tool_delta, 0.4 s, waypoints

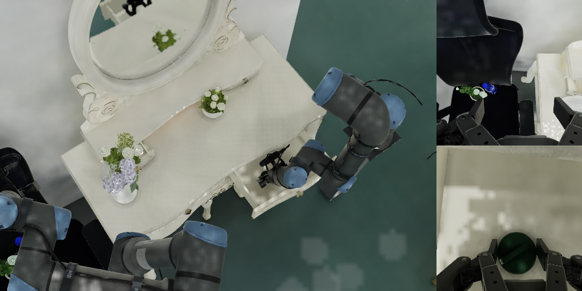R 198 1873 632, -25 91 34, 82 0 58, 53. L -579 1336 382, -28 89 37, 81 0 59, 88. Camera 1902, 0 93 38, 100 0 0

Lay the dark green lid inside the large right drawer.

R501500499500500500519
